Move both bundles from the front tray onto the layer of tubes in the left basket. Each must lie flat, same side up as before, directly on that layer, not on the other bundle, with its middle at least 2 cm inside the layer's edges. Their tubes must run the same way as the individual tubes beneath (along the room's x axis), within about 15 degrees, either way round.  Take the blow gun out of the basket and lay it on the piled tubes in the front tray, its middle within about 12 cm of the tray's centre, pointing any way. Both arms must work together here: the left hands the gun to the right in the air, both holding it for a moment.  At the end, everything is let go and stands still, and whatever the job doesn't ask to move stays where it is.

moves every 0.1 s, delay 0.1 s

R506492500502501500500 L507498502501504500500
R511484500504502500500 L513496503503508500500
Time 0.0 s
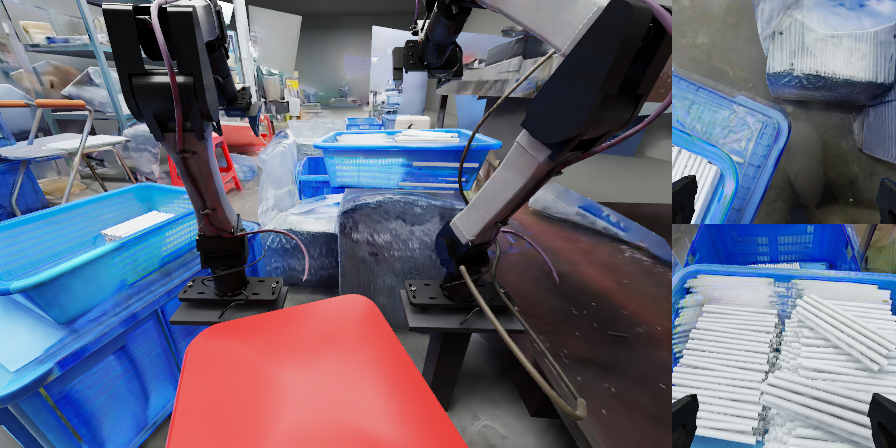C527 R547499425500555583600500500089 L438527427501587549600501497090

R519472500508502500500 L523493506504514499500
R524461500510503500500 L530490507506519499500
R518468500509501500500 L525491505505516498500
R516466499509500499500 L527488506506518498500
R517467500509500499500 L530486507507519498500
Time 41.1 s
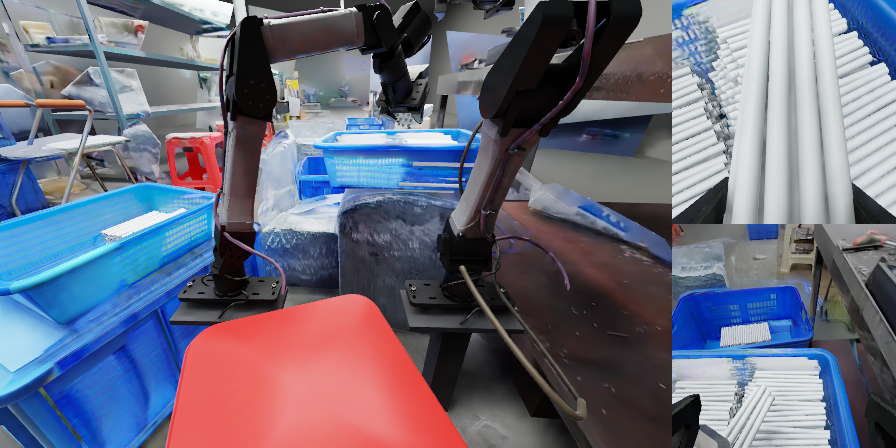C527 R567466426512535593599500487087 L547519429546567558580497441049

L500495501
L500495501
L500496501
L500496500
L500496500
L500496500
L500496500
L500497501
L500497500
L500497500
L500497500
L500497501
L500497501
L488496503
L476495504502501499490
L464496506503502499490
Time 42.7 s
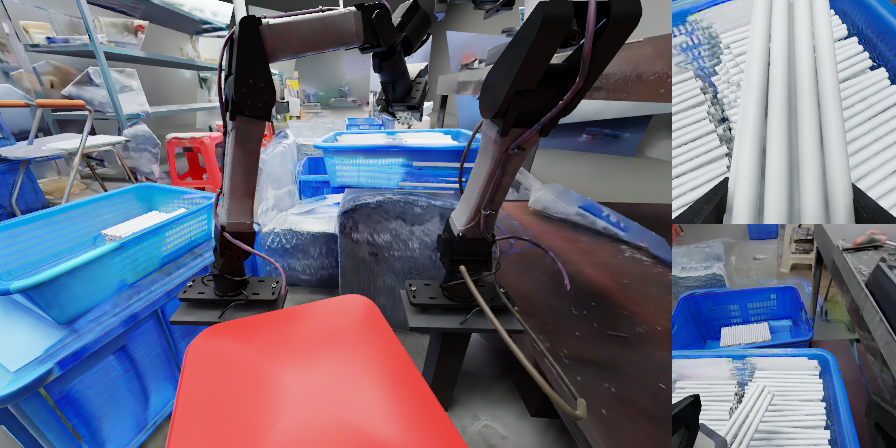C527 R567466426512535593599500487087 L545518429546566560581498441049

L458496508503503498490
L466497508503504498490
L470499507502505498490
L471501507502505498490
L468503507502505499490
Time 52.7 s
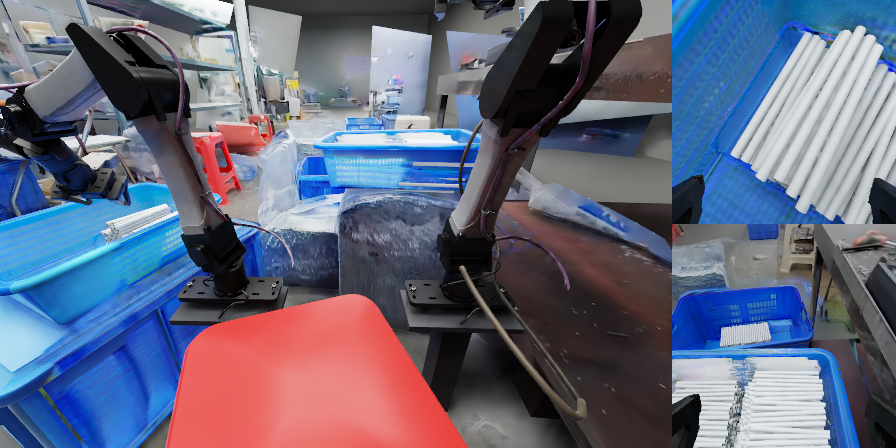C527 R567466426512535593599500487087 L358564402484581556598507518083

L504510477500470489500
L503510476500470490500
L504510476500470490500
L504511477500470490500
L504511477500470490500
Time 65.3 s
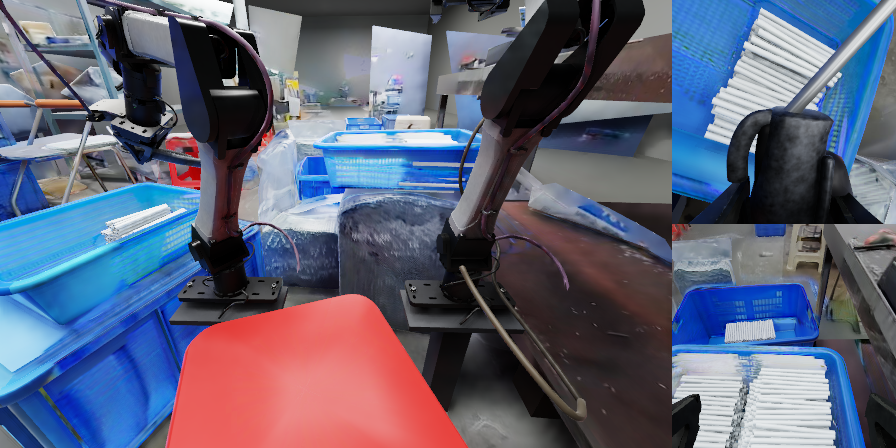C527 R563468427508538592600497493087 L397534399458584534507466594036

R477513505497490490500 L527480533512513499490
R475512504497490489500 L529479533513514499490
R475510503499490488500 L531479533513514498490
R475509503499490488500 L532479532513514498490
R476512503499491488500 L533479532513514497490
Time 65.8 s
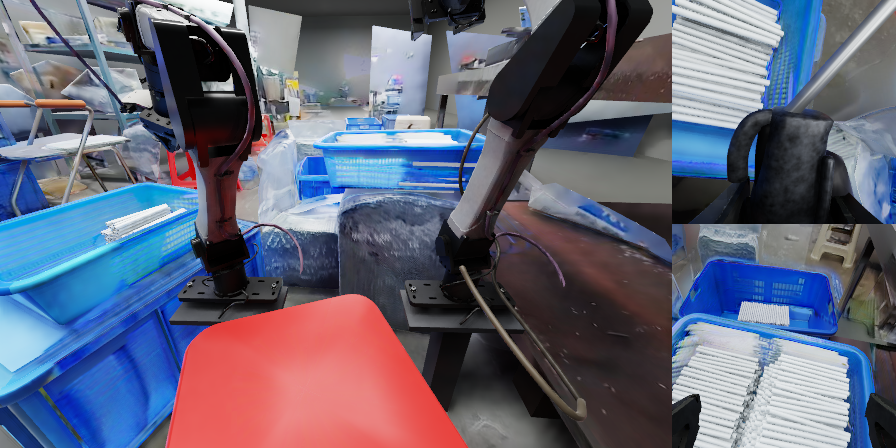C527 R552476428497544590598485511087 L410528410468581550523455586036

R476511503499491487500 L534479532513514496490
R476512503499491487500 L534479531512514496490
R476511501500491487500 L535478531512514495490
R476512501500491487500 L536478531512514494490
R476512500500491487500 L536479530512514494490
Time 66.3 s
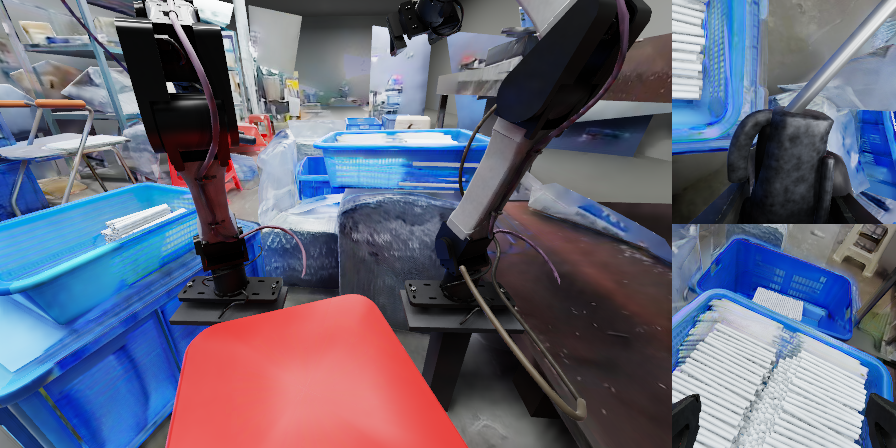C527 R540482428490548587592471527087 L425524418484577562536446577036

R477511498501491487500 L538480530511514493490
R476511498502491486500 L539480531510514492490
R477512497501491486500 L539480531510513492490
R478511495502491486500 L540480530509513491490
R478510494503492486500 L542481528508513491490
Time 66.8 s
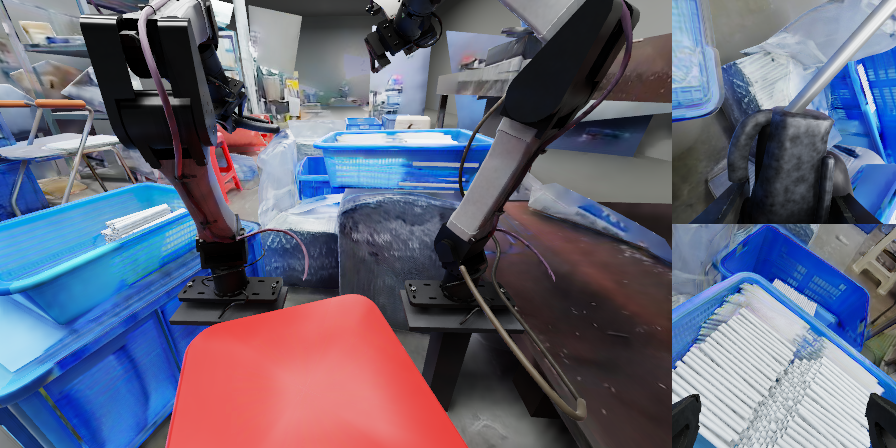C527 R529487426485551585581457541087 L441520424502574567543439566036

R478512494502492486500 L542481527507512491490
R479511492503492487500 L544482525506512491490
R480511492503492487500 L545483524505511490490
R480512491503492487500 L544484523504511490490
R480511489504491486500 L546485521503510490490
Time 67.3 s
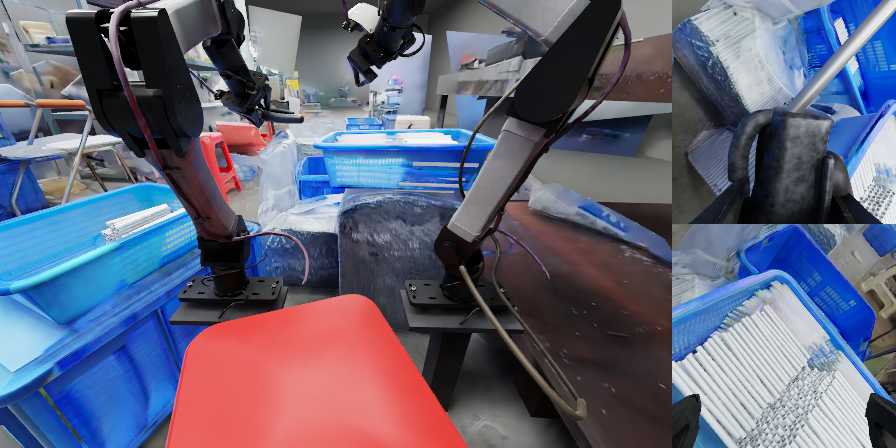C527 R519493423481553582567446551087 L456518429518574565547435560036

R480510488505491486500 L548485520502510491490
R481510488505491487500 L548486519501510491490
R484509488505492488500 L544487517501509492490
R487506489505494490500 L539489515500507492490
R490505490505495491500 L535491512500506493490
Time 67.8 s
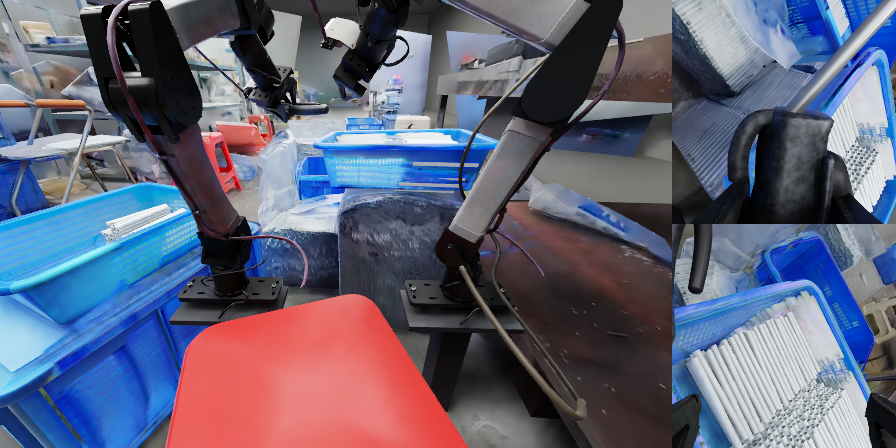C527 R510498417477555581549435558087 L472515432532574559550434556036

R495502494504497494500 L526492511501504494490
R497502495504498494500 L522493510500504495490
R497501495503498495500 L521493510501504495490
R496501494503498495500 L522493510501504496490
R497502495503498496500 L521495508501504496490
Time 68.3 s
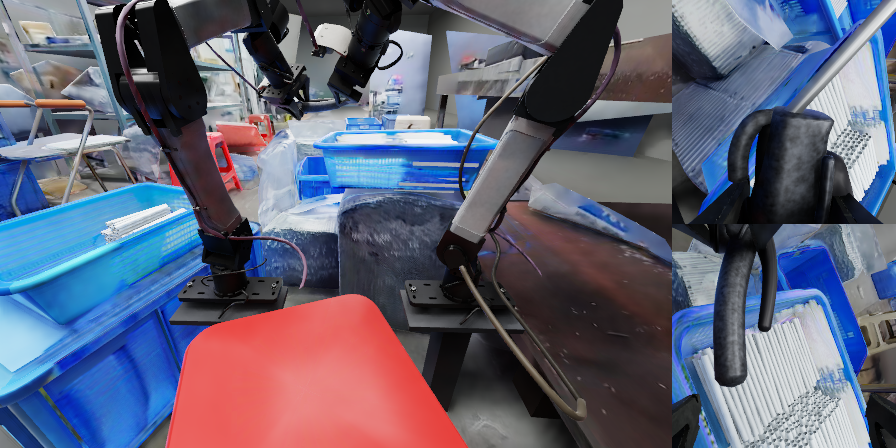C527 R506500414476554581540430559087 L480514433537574556549433556036

R498502497502499496500 L516494508501503496490
R499503497502499496500 L514494509501503496490
R499501496502499497500 L515494509501503496490
R498502496502499497500 L517495508501504497490
R498502496502499497500 L517496507501504497490
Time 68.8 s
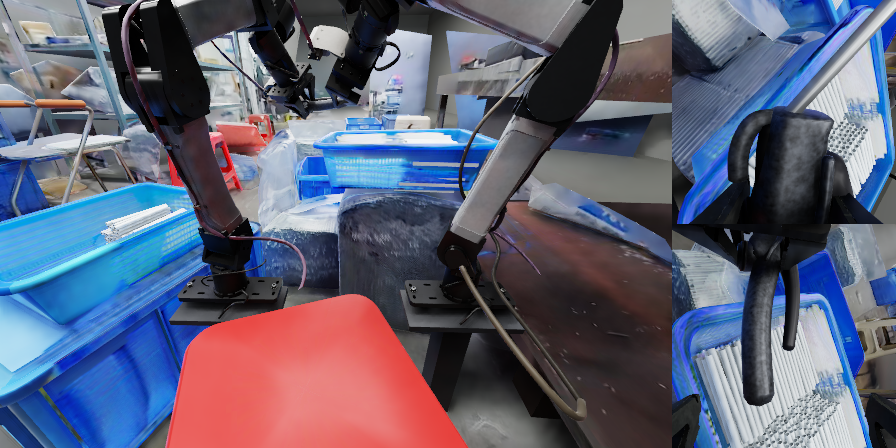C527 R504501412475554581536428559087 L484513434539574554549433555036

R499502497502499497500 L515496507501503497490
R500501498502500498500 L511496507501502497490
L510496508501502497490
L509496508502502497490
R502499500 L509496507502502497490
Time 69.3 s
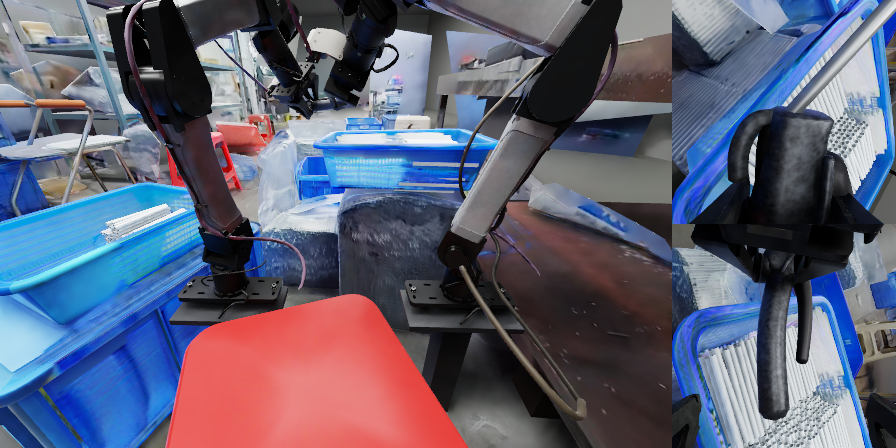C527 R504501412475554581534427559087 L485513434540574553550433556036

L509496507502502498490
R502499500 L509496507502502498490
R502499500 L509497507502502498490
R502499499 L508496508502502498490
L508496508502502498490
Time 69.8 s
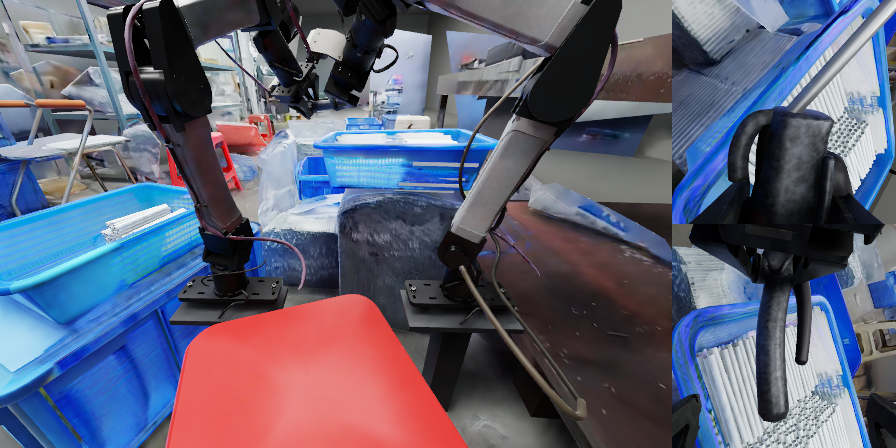C527 R504501412476553581534427559087 L486513434540575553549433556036

R501499499 L508496508502502498490
L508496508502502498490
L508497508502502498490
R501499499 L507497507502502498490
R501499499 L507496506502502498490
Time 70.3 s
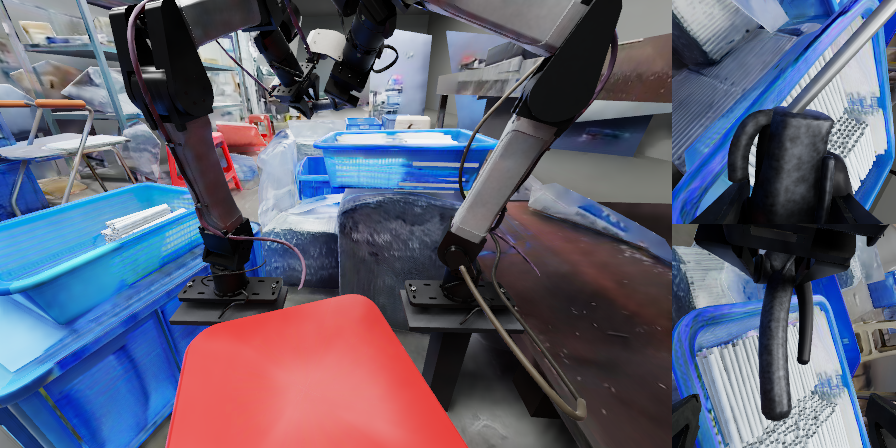C527 R504501412476553581534426558087 L486513434540575553550434556036

L507496506502502497490
L507496506503502497490
L506496506502502498490
L506496506503502498490
L506496506503502498490
L506496506503502498490
L506496506503502498490
L506496506503502498490
L506497505502502498490
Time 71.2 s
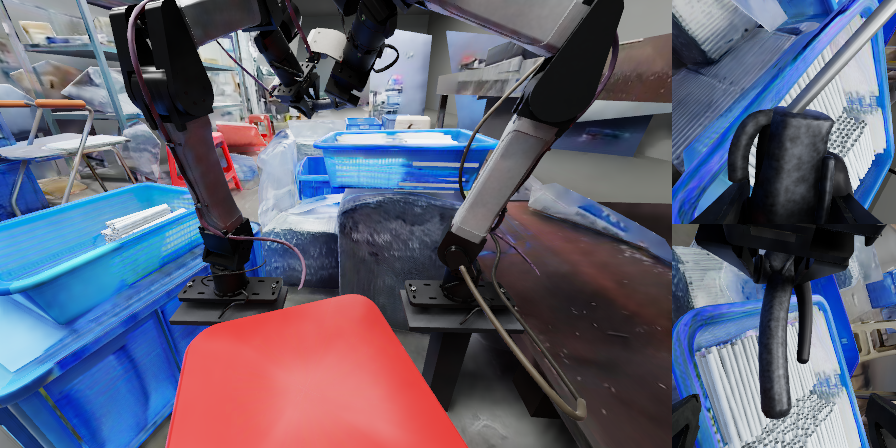C527 R504501412476553582534426558087 L486513435541574553549433555036

L505498504
L503500503
L502500502
L502500502
L501500502
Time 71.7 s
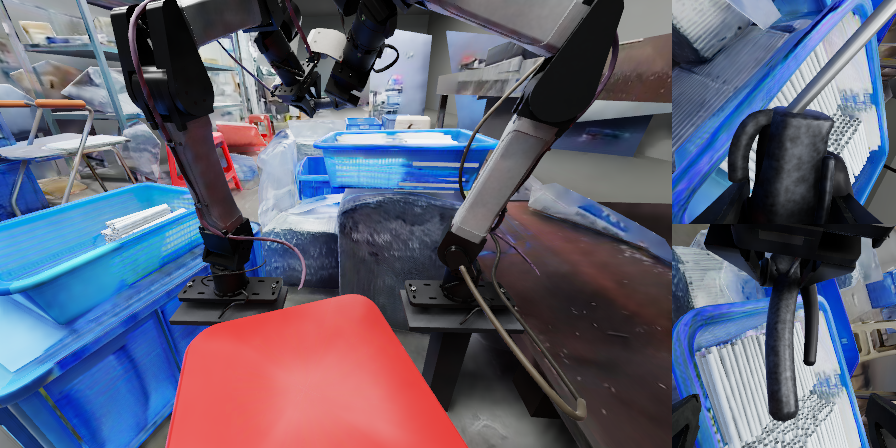C527 R504501412476553582534426558087 L487513435543573553549432554036

L501500502
L501500502
L501500502
L501500502
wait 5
R498504508
R496509515501502501500
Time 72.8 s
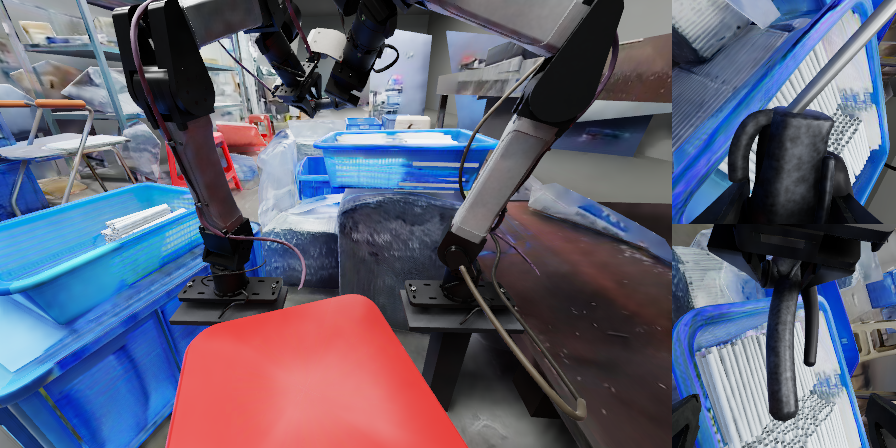C527 R504501412476553582534426558087 L488513436543573553549432554036

R493512521
R491512523502501502500
R490507522502500503500
R488506519502499503500
R489502513501498502500
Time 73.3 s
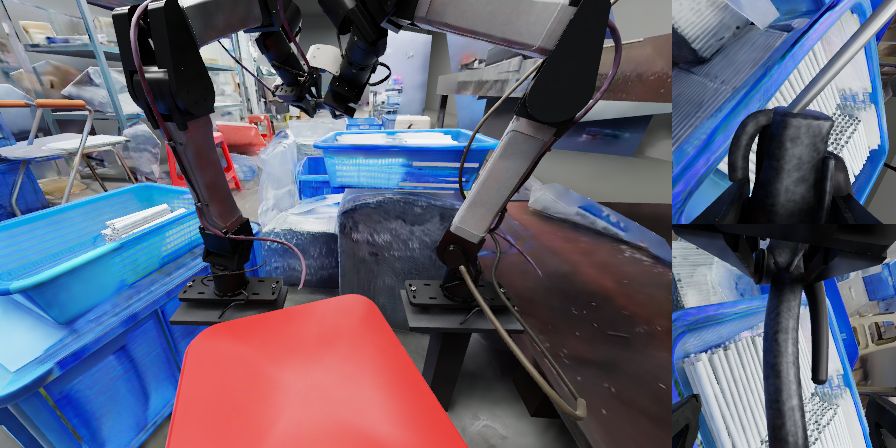C527 R503506419479551583537425555087 L488513436543573553549432554036

R489504512
R490506511
R492508512500499500500
R491508512
R492507510
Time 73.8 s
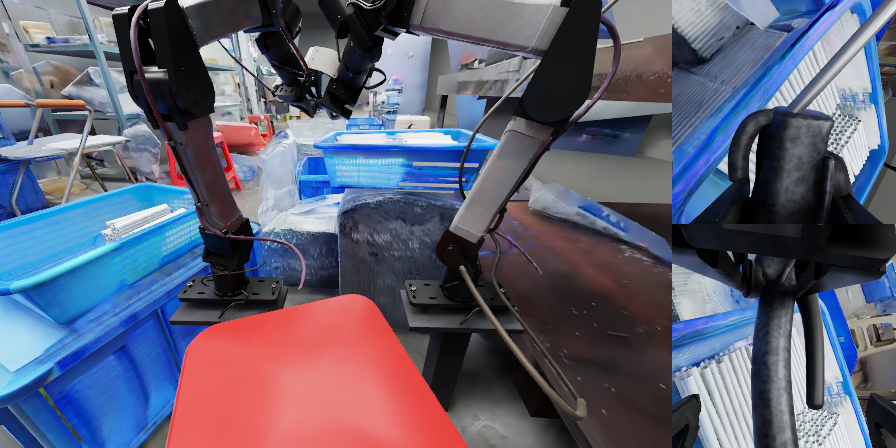C527 R502507422479550584539425554087 L488513436543573553549432554036

R492506510
R493507510
R493506508500498500460
R494506507499498500460
R494505505499498500460
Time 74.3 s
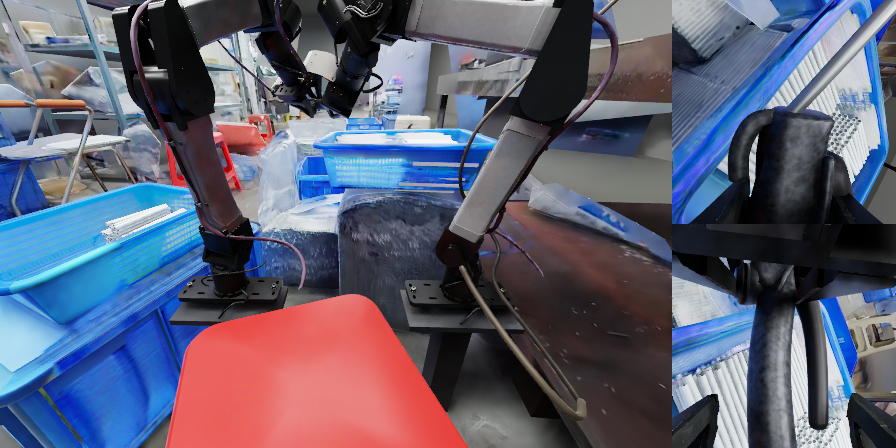C527 R501509424478549584539425554048 L488513436543573553549432554036

R495503504499498500460
R495503504499498499463
R496502504500499499475 L500502499
R496502504500499499475 L500502499
R496502504500499499475 L499501499
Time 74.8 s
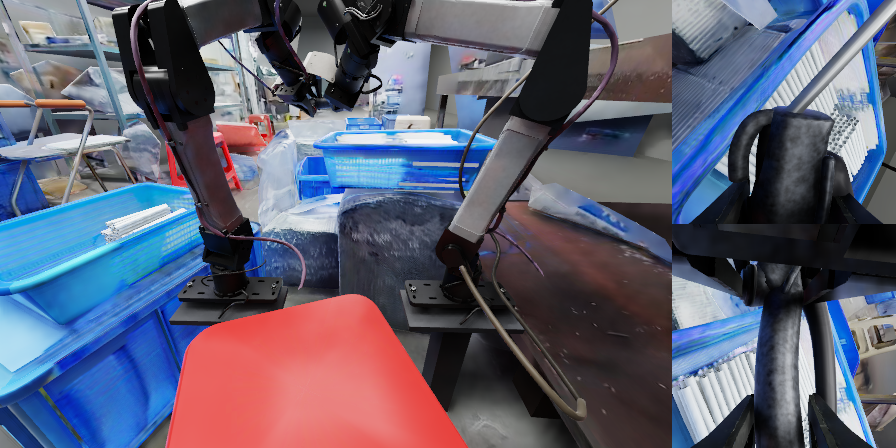C527 R501509424478549584539425554026 L488512436543572554549431553036

R496502504 L499502499
R496502504 L499502499
R496502504 L500502498
R496502504 L500502498
R496502503 L500502498
R497502502 L501502497
R498502501 L501502497
R499502501 L502502496
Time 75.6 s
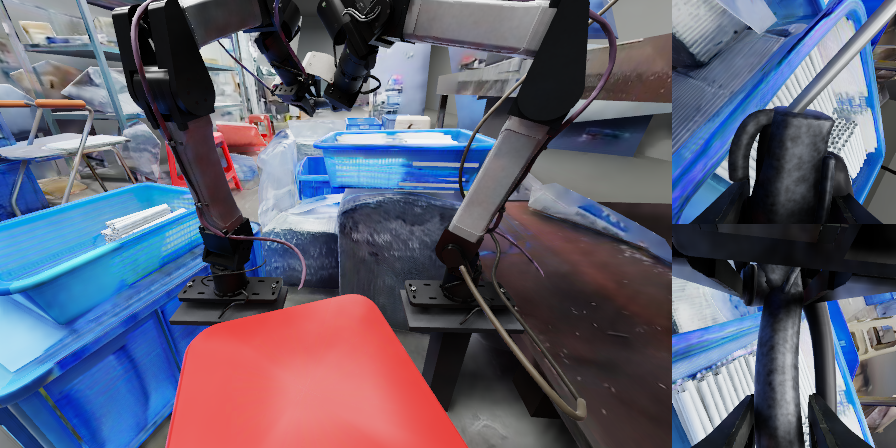C527 R500509425477549584539425554026 L487512437542572555549431553036

R499502501 L502502496
R499502501 L502502496
R499502501 L502502496
R499502500 L502502496
R499502500 L502502496
R499502500 L502502496
R499502500 L502502496
R499502500 L502502496
R499502500 L502502496
R499502500 L502502496499501500540
R499502500 L502502496499501500540
L501502497499500500539
R504494498 L494502501500497501507
R506489497501501504490 L492502502500497501500
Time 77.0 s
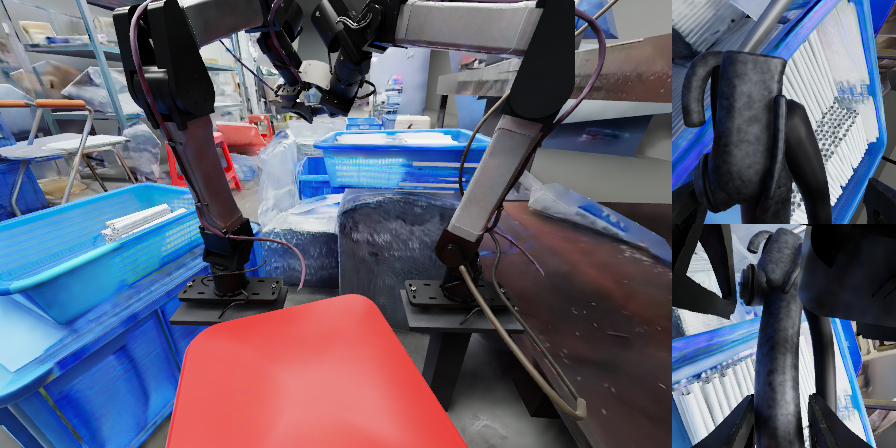C527 R498512426478552583535425556026 L489512435545572553550431552080

R506489497501501504490 L492502502500496501500
R506489497502501504490 L492502502500497501500
R506489497502501504490 L492502503500496502500
R506489497502501504490 L489494498500496502500
R506489497502501504490 L486487495500496502500
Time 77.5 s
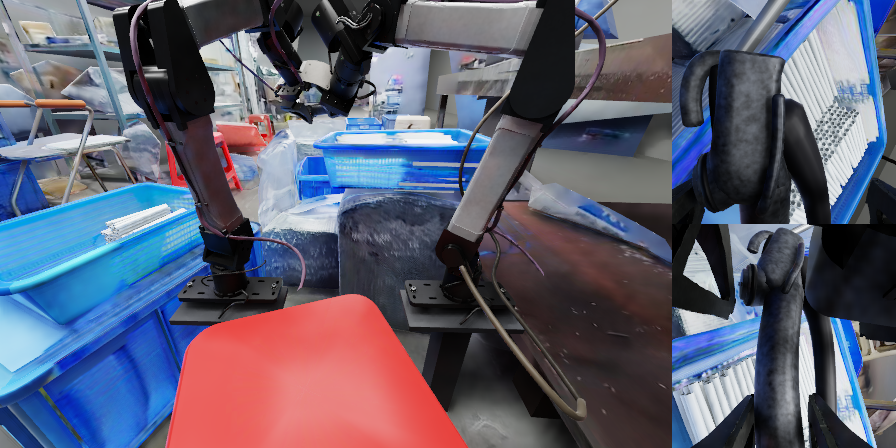C527 R498512426478552583535425556026 L489512435545572552550431552080

R506489497502501503490 L481476489500496501500
R507492499501503502490 L477468484500497501500
R512498504500506503490 L478472483
R521506508497510504490 L481479484499498502500
R528507512496515509490 L484494489497498503500
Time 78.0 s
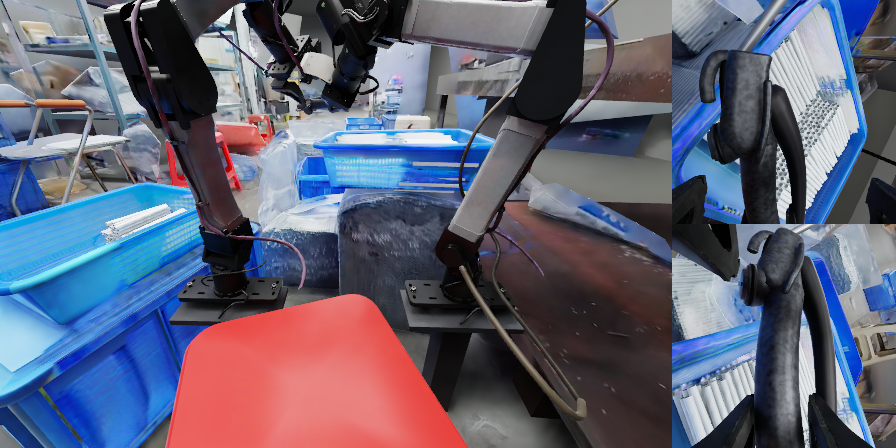C527 R499510426476550583538426556026 L486499430547569555548428550080

R533506513496517513490 L486504495495497504500
R537503513497519517490 L487508501496496504500
R539500512498520519490 L489507505497496504500
R538498511499521521490 L489508507498496504500
R536497510500521522490 L490507508498496504500
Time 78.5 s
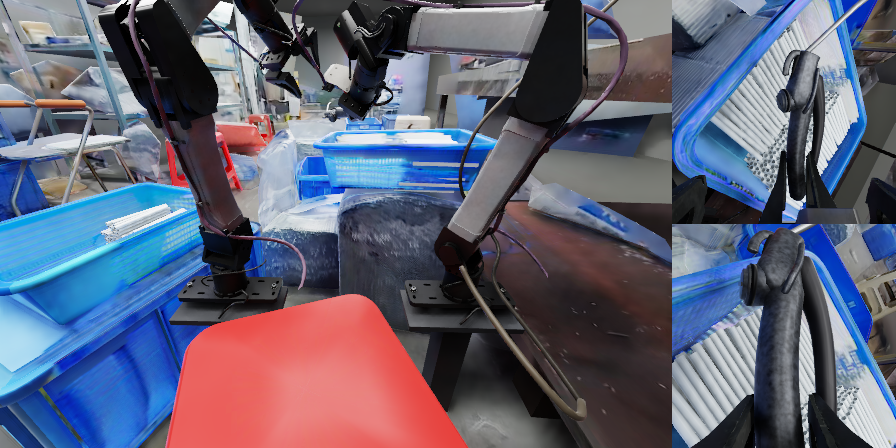C527 R515516433492554584561436547026 L485497426547570553549429551080

R535498509500520523490 L490507509499496504500
R534498509501520523490 L490506509499495503500
R533497508503520524490 L490506509499495503500
R531496507504520524490 L490506509499495503500
R530496506505520524490 L490506509499495503500
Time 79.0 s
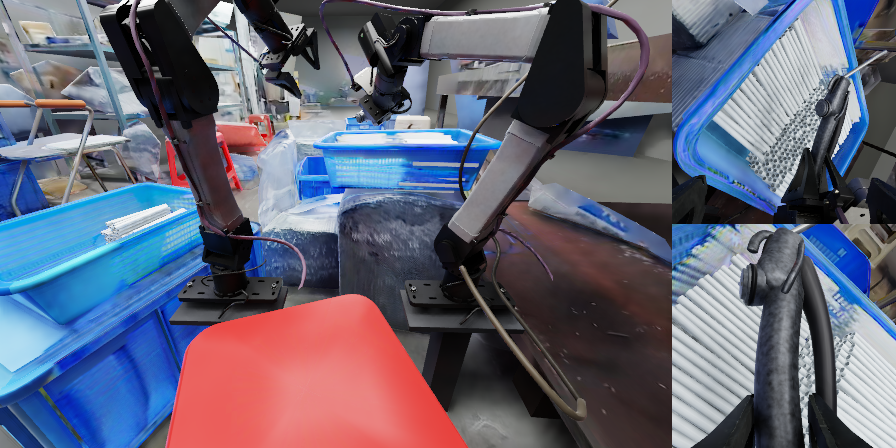C527 R531520437504556583583452529026 L484497426547571552549429551080

R530495505505519525490 L490506509499495503500
R529495503506519525490 L490506509499495503500
R529494501507519524490 L491506508499496503500
R529495500508519524490 L494505506500497503500
R530496500509520523490 L496503504500498502500
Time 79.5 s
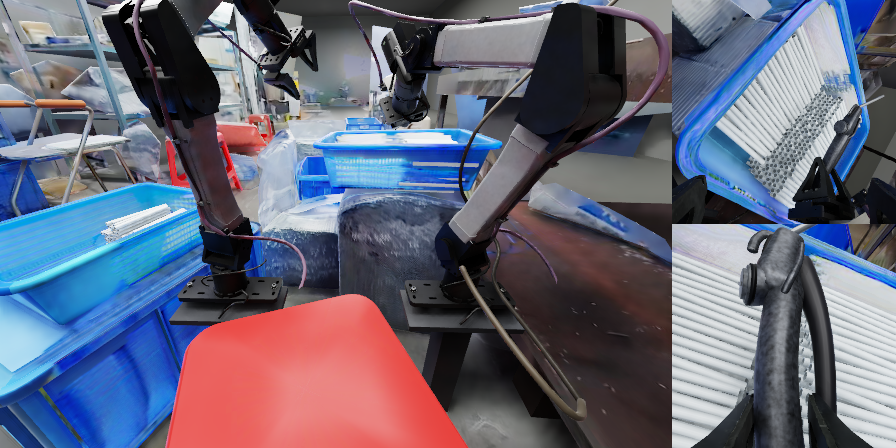C527 R545523438512557581596473504026 L483498427546572553548430553080

R530500500509520523490 L497502503
R527502500510519523490 L497502502
R522507501508515519490 L497502502
R515509502506510514490 L497502502
R509506503506506510490 L497502502
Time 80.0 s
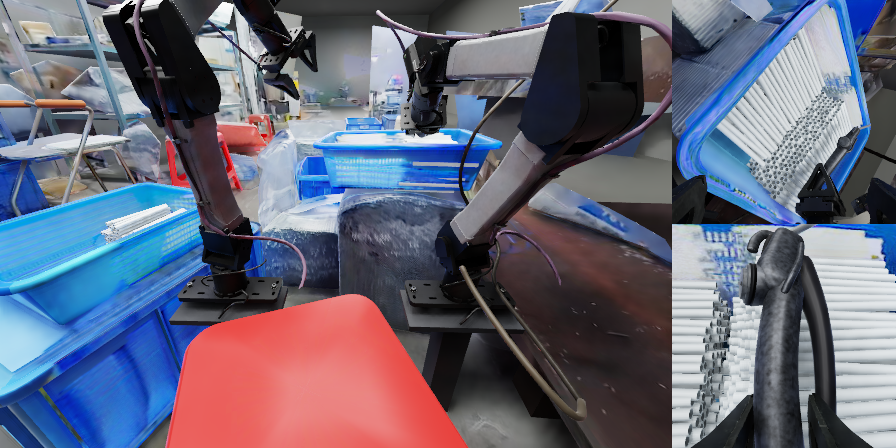C527 R557530437521558579598493480026 L483498427545572553548430553080

R504504503505503507490 L497502502
R502501503505501506490 L497502502
R500499503505501504490 L497502502
R500497503505500504490 L497502502
R499495502505500503490 L498502502
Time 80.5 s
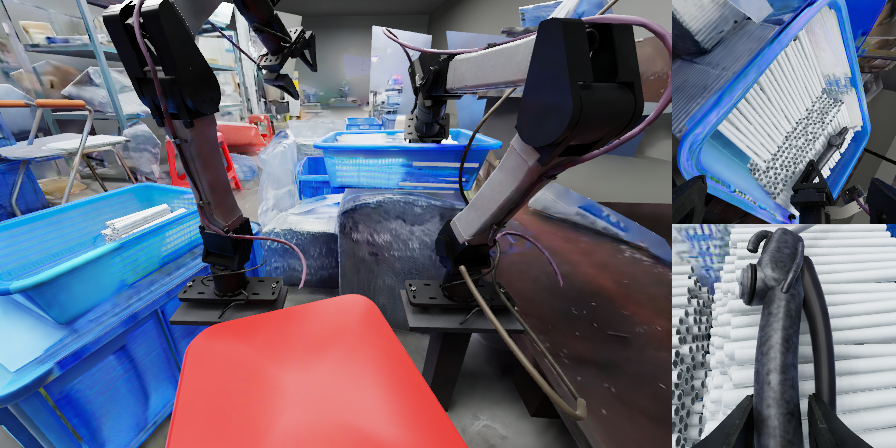C527 R559536437520561577597496477026 L483498428545572553549431553080

R499496502505500503490 L499502501
R499498502504500502490 L499502501
R499501502503500502490 L500502501
R499502502 L500502501
R499503501 L500502501
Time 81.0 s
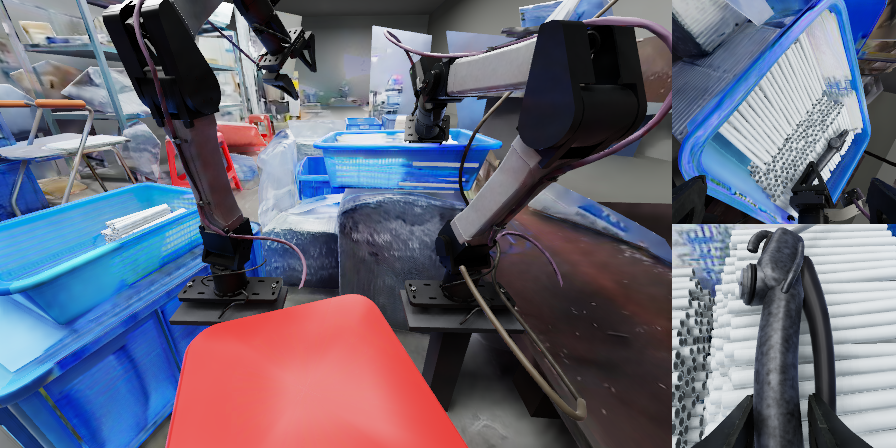C527 R559536437520559578597498477026 L482498428544572554549431553080

R499503501 L500502501
R499503501 L500502501
R499503501 L500502501
R499503501
R499503501
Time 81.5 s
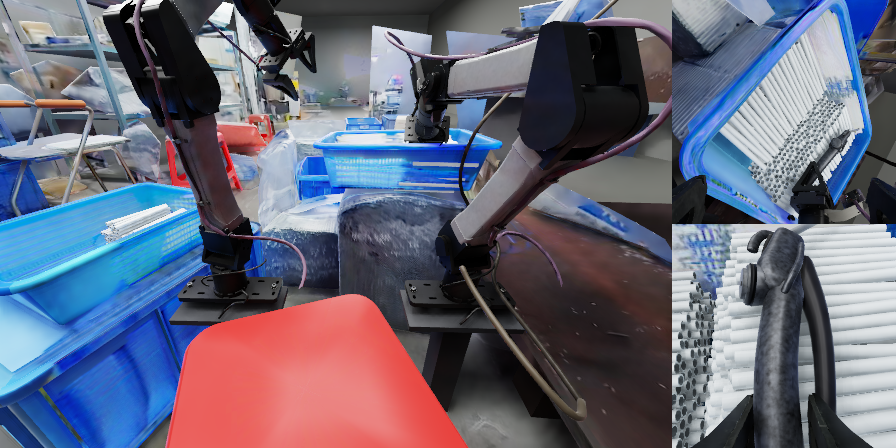C527 R559536437519558579597499477026 L482499428544572553549431554080

R499503500
R499503500
R499503500
R499503500
R499503500
R499503500
R499503500
R499503500
R499503500499499500540
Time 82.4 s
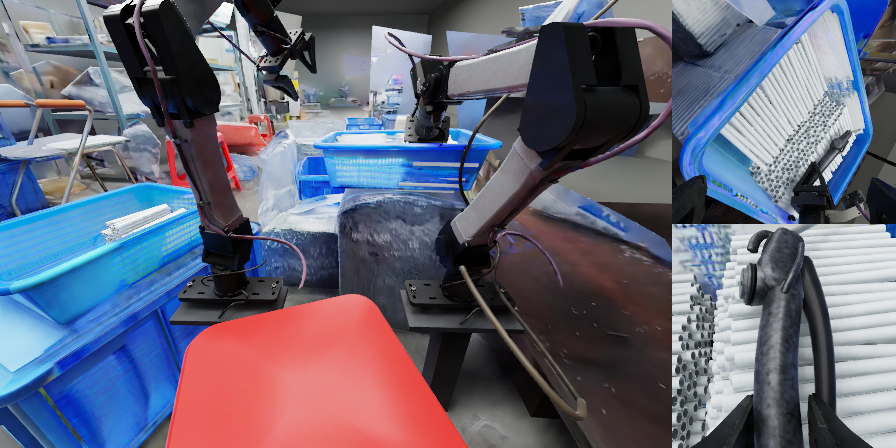C527 R559536437519557580597500477026 L482499428544572553549431553080

R500502500499499500540
R500502499498499500531
R501503497
R501503496
R501503496
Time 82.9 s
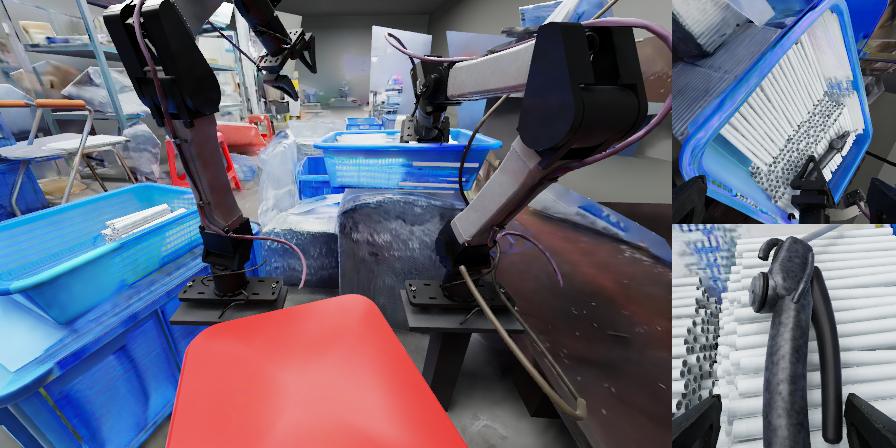C527 R559536439518557580598501478064 L482499428544572553549431553080

R502503496
R502494496499500499500
R502485496501500499500
R501471496503500499500
R501457496506500499500
R501452497507501499500
R502458496506501499500
R504471494504501499500
R504480493
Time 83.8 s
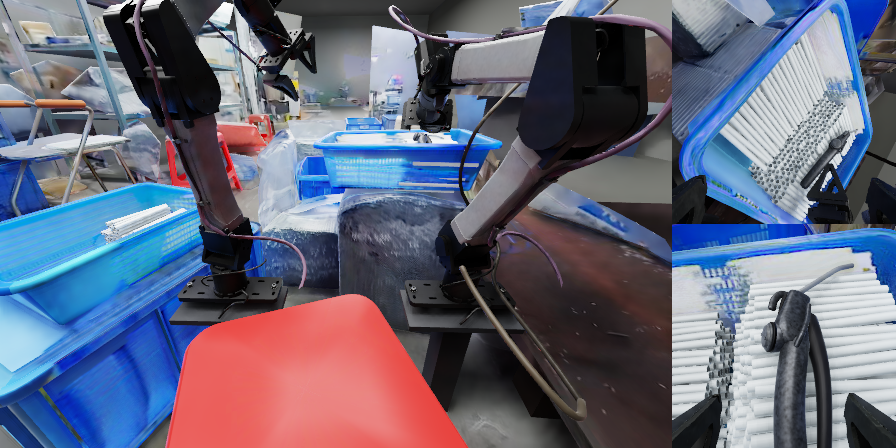C527 R558525439517551584598504478064 L482499428544572553549431553080

R503486493
R502486493
R502486494
R503486494
R503485495
R503485495
R502485495
R502485494
R502486494
R503486495
R503485495
R502485495
R502485495
R502486495
R502486495
R502486495
R503486495
R503486495
R502486495
R502486495
R502486495
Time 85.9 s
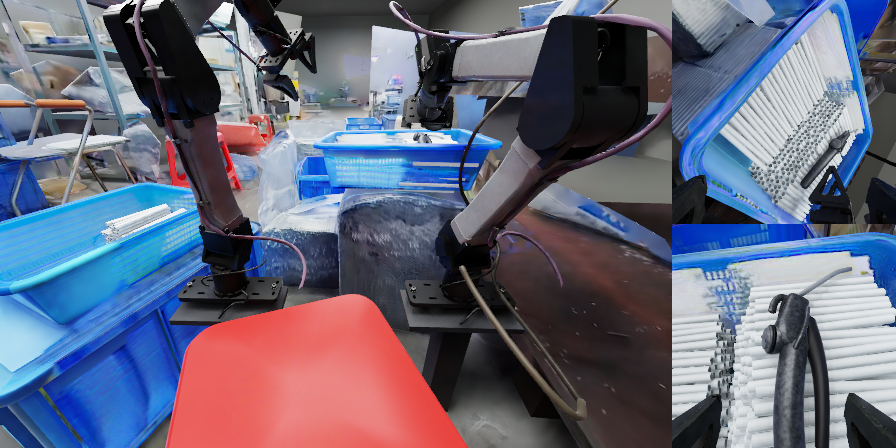C527 R559524439517551584598503478064 L482499428544572553549431553080

R502488495
R502491495
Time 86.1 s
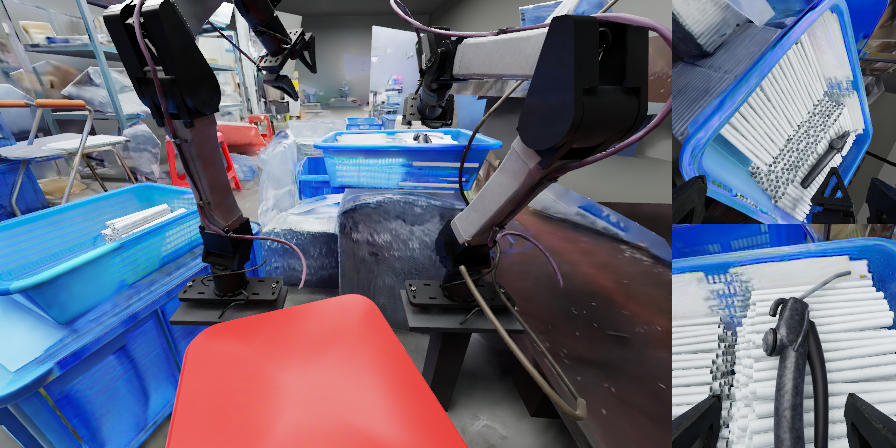C527 R559523439517551584598503478064 L482499428544572553549431553080

done
